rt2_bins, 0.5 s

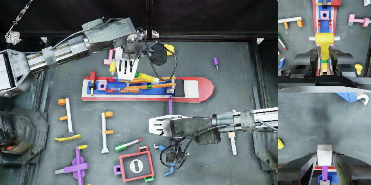R 59 -81 49, 27 0 -96, 0 100 0, 23. L 197 83 177, -1 13 -99, 100 0 -1, 15. Camera -127 -7 849, 35 5 -94, 3 -100 -4

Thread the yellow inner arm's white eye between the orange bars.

0 128 128 128 128 128 128 255 129 116 115 126 128 129 255
